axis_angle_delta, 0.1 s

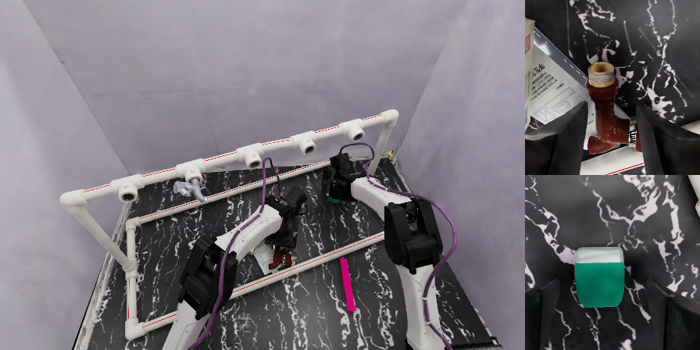R 561 -253 27, 60 -16 -78, -25 -97 1, 80. L 367 -12 31, 26 -6 -96, -25 -97 0, 46. Camera -41 55 844, 67 -3 -74, -7 -100 -3

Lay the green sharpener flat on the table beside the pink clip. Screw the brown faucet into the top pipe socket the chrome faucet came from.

right position: 0.5 -0.1 -0.7; rotation: -0.06 -0.54 0.84 0.2
left position: -0.1 0.5 -0.9; rotation: 0.23 0.87 0.43 1.1; gripper: 4.6
